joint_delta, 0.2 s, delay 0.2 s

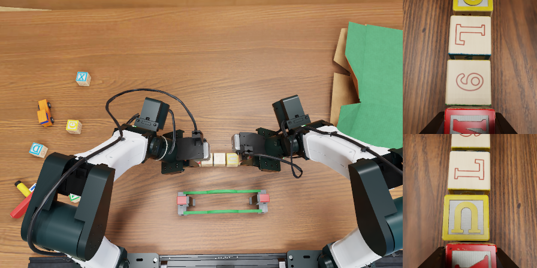R joints 17 101 46 -21 -37 -70, 267 -66 30, 1 62 -78, 100 0 1, 29. L joints -17 101 46 -21 36 69, 264 64 31, 1 -62 -79, -100 0 -1, 29. Camera 37 37 882, 33 1 -94, -2 -100 -1

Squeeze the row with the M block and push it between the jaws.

R504505498508501508483 L496505500507500494483
